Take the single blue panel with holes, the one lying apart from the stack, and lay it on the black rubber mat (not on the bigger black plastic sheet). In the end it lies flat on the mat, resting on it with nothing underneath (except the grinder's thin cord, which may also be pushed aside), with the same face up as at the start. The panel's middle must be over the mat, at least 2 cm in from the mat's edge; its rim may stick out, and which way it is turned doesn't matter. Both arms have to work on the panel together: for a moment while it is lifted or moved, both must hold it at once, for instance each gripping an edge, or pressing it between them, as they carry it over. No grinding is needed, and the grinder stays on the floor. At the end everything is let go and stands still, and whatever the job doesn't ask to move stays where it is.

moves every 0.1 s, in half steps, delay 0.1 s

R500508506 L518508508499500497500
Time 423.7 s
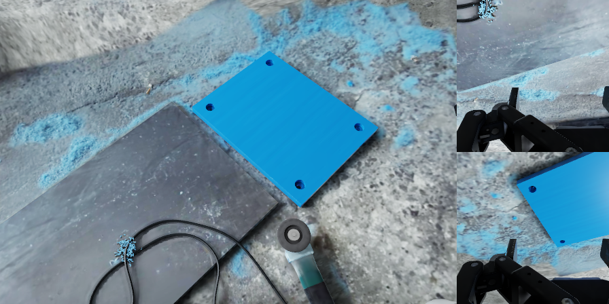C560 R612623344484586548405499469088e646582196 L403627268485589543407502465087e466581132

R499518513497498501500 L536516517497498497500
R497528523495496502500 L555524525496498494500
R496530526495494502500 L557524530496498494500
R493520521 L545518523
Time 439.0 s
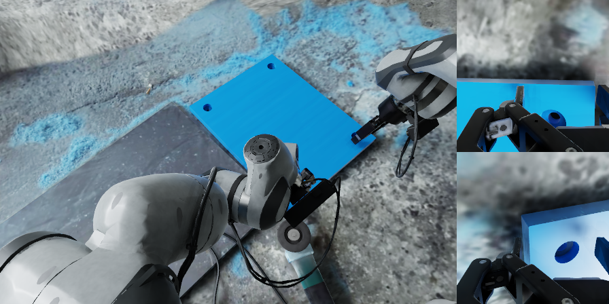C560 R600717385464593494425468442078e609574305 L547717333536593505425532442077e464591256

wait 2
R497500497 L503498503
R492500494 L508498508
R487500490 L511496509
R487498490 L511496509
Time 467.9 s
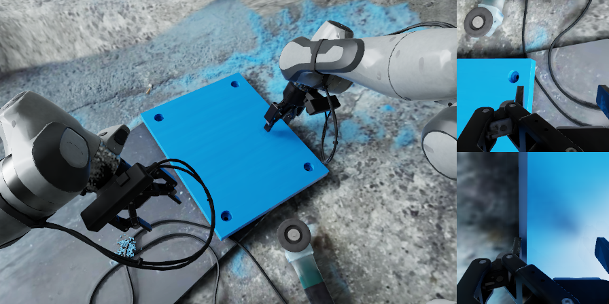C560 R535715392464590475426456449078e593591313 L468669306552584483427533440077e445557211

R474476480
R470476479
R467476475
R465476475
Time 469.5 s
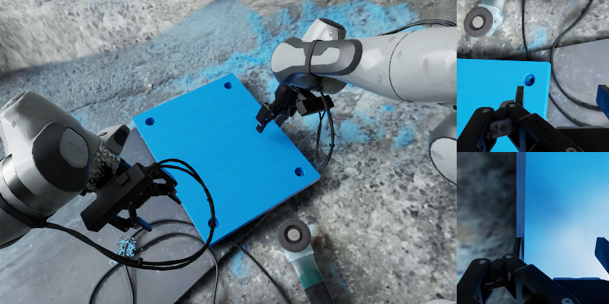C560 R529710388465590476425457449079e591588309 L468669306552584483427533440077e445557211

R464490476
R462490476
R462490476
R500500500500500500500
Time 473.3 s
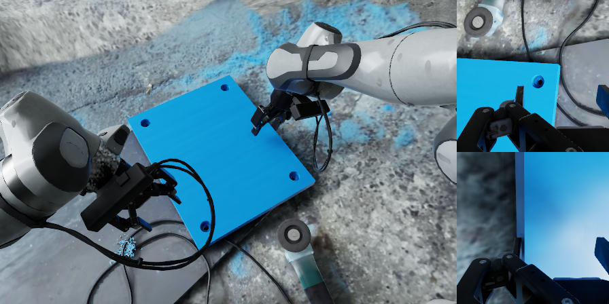C560 R525710385465591477423458452078e591586308 L468669306552584483427533440077e445557211

R506504502
hold
hold
hold
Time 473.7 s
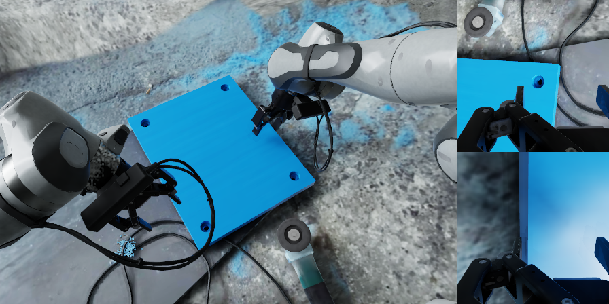C560 R526710385464591477423458452078e591586308 L468669306552584483427533440077e445557211

hold
R497504497
R492506492499500502500
R487502490
R484496491498500504500
R482492490
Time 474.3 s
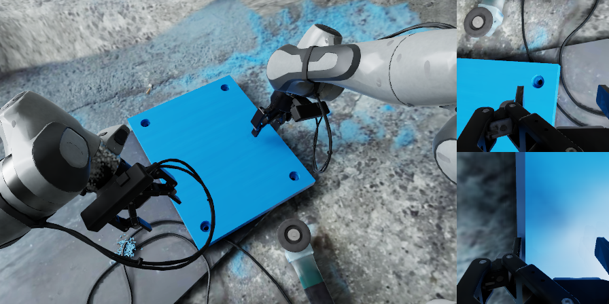C560 R525711384464591477423457452078e591586308 L468669306552584483427533440077e445557211

R477492488
R474490485
R470488483
R466486482
R464484478
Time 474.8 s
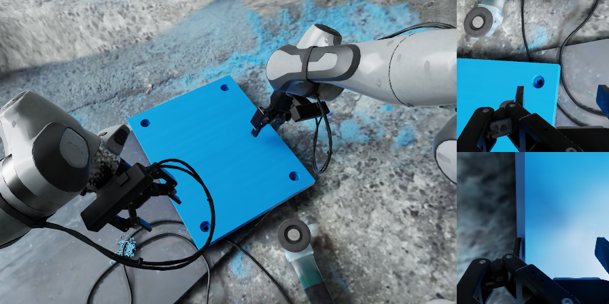C560 R525711384464591477423458452078e591586308 L468669306552584483427533440077e445557211

R464484478
R466484482
R468486484
R466486484
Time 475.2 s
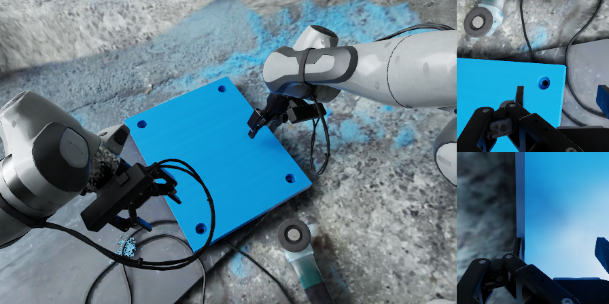C560 R523710383464591477423458452078e590586307 L468669306552584483427533440077e445557211

R465486481
R465486481
R475486487
R483488493
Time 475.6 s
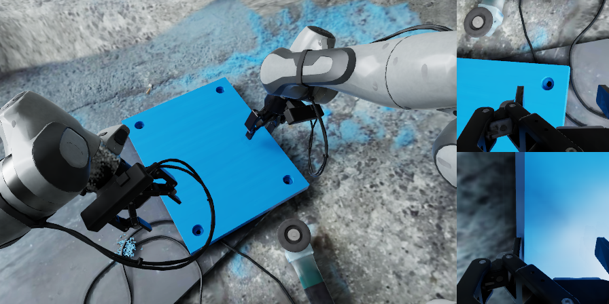C560 R521710382465591477423458452078e590586307 L468669306552584483427533440077e445557211

R490488498
R492488499
R493488497
R493494497
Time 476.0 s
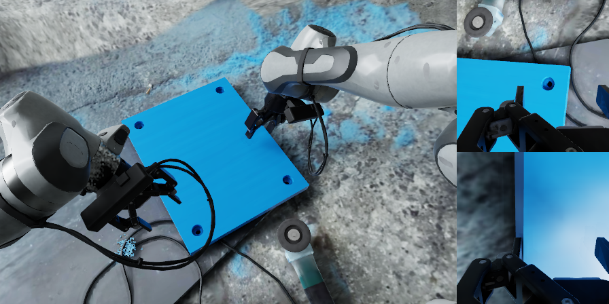C560 R521709382464590477423457453078e590586307 L468669306552584483427533440077e445557211

R493496495
R493496495
R493496495
R493496495
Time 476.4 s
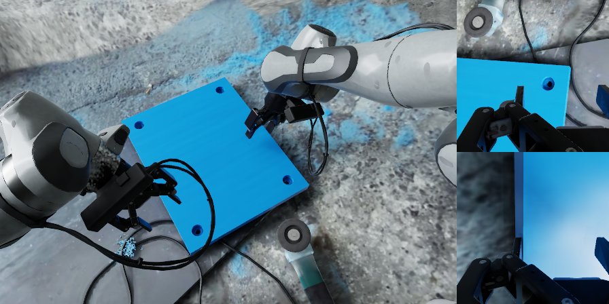C560 R521709382464590477423457453078e591585307 L468669306552584483427533440077e445557211

R493496495
R493496495
R493496495
R493496495
R493496497
R493496497
R493496497
R493496497
R493496497
R493496497
R493496497
R493496497
R493496497
R493496497
R493496497
R493496497
R493496497
R507496505
R521498513
R536474522
R547452528
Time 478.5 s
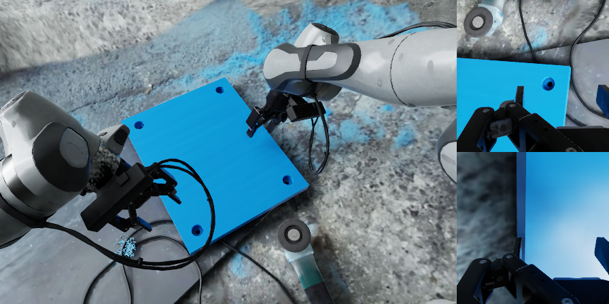C560 R522708383462590476424455453078e592584307 L468669306552584483427533440077e445557211

R546422526
R542412524
R540420523
R538428522
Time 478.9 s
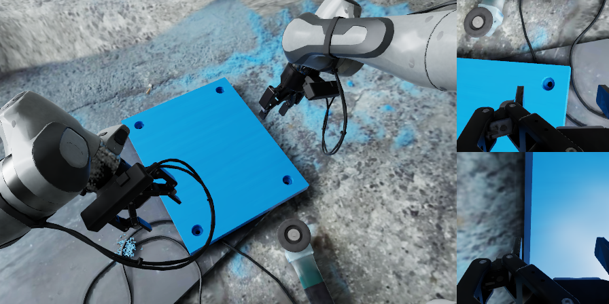C560 R530691388462589476424455452078e598579305 L468669306552584483427533440077e445557211

R525466513
R513494505
R506514502
R506508507
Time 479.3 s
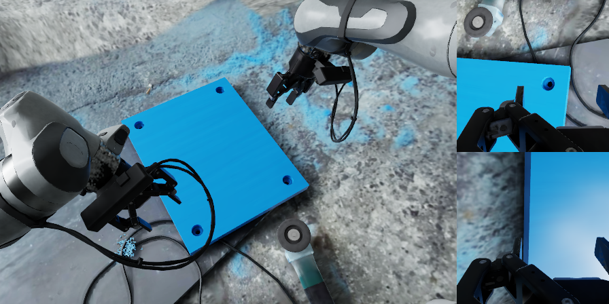C560 R533684389462589476424455453078e600576303 L468669306552584483427533440077e445557211

R508502506
R507502505
R506502502
R506502502
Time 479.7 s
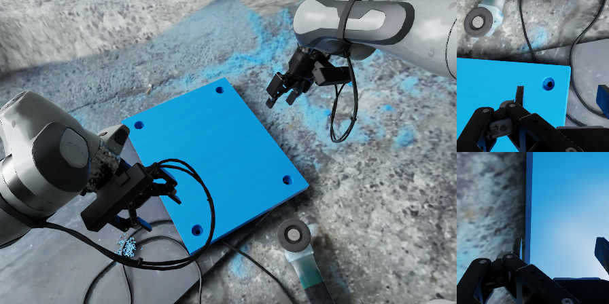C560 R533684390462589476424455452078e600576303 L468669306552584483427533440077e445557211

R506502502
R506502502
R506502502
R506502502
hold
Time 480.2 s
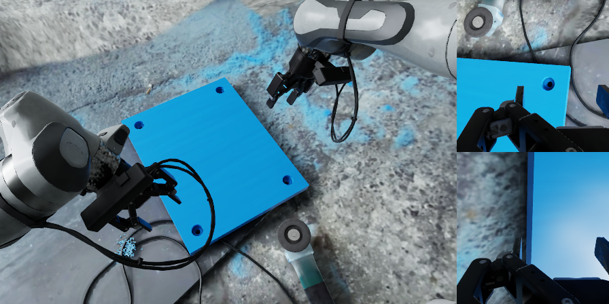C560 R534684390463590476424456453078e600576303 L468669306552584483427533440077e445557211

hold
hold
hold
hold
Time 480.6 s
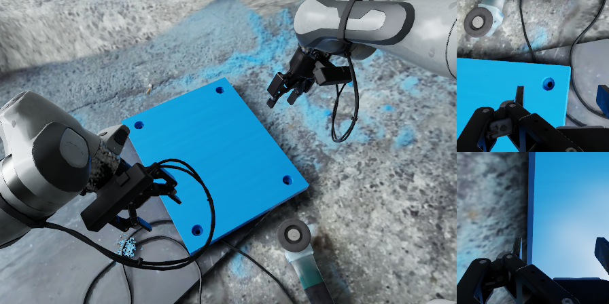C560 R534684390463590476424456453078e600576303 L468669306552584483427533440077e445557211

hold
hold
hold
hold
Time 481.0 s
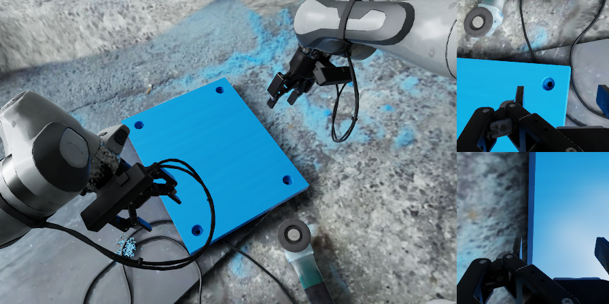C560 R534684390463590476424456453078e600576303 L468669306552584483427533440077e445557211

hold
hold
hold
hold
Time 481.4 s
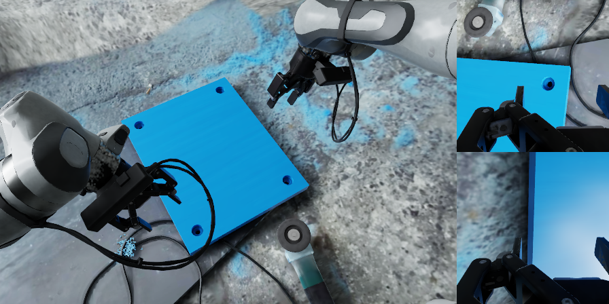C560 R534684390463590476424456453078e600576303 L468669306552584483427533440077e445557211

hold
hold
hold
hold
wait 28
done
